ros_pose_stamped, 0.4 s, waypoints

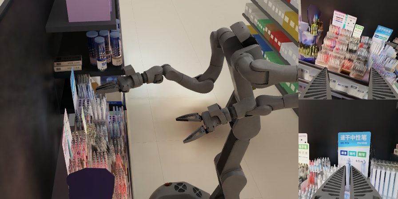R 703 -30 369, 96 29 -6, 29 -96 1, 12. L 316 263 302, 95 1 -32, 11 -95 28, 119. Camera 621 1561 1385, -10 -82 -56, -99 12 0
right_pose: {position: {x: 0.7034, y: -0.0296, z: 0.3690}, orientation: {x: -0.720, y: -0.109, z: -0.678, w: 0.097}}
right_gripper: {position: 0.0124}
left_pose: {position: {x: 0.3162, y: 0.2631, z: 0.3021}, orientation: {x: 0.803, y: 0.127, z: 0.577, w: 0.085}}
left_gripper: {position: 0.1189}

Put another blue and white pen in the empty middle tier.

right_pose: {position: {x: 0.7038, y: -0.0284, z: 0.3716}, orientation: {x: -0.720, y: -0.110, z: -0.679, w: 0.096}}
right_gripper: {position: 0.0142}
